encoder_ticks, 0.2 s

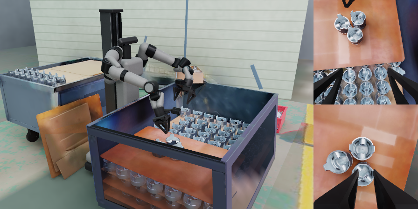R joints -74 54 -71 -75 82 52 -5, 516 -337 238, 37 6 -93, 24 -97 4, 30. L joints -60 23 -45 -103 13 55 -70, 464 -89 323, -7 -54 -84, -100 8 3, 89. Camera 1200 -1469 866, -52 78 -34, 83 55 0
1207,2664,1245,1200,2981,2639,1992,30,1364,2313,1532,871,2194,2670,1255,89

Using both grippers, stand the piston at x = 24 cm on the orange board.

done
